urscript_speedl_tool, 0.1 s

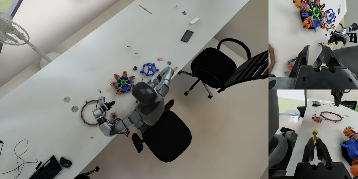R 27 1152 276, -71 31 -64, -69 -8 72, 5. L -182 1084 233, 54 62 57, 73 -68 5, 35. Camera 1235, -1 95 30, 100 1 0

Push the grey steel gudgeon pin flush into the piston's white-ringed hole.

speedl(in_tool([-0.003, -0.010, 0.010, -0.09, 0.06, 0.14]), a=5) # right
rq_move(255) # right
speedl(in_tool([0.000, 0.000, 0.000, 0.00, 0.00, 0.00]), a=5) # left
rq_move(146) # left
